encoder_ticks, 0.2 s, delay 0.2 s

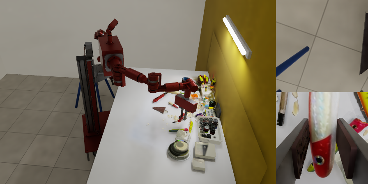R joints 0 34 0 -54 88 93 -32, 482 -630 84, -5 -4 -100, 50 -86 1, 24. L joints -52 -18 166 -121 44 55 -114, 103 479 -217, 18 0 -98, 0 -100 0, 94. Torso joints 550. Base. Head -24 39. Camera -169 -1891 1259, 19 80 -56, 97 -24 0
2050,2440,2045,1434,3048,3104,1685,24,1457,1846,3931,671,2546,2670,751,94,550,0,0,2048,1775,2490

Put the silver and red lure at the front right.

2056,2431,2043,1423,3051,3112,1706,10,1457,1846,3931,671,2546,2670,751,94,550,0,0,2047,1775,2489
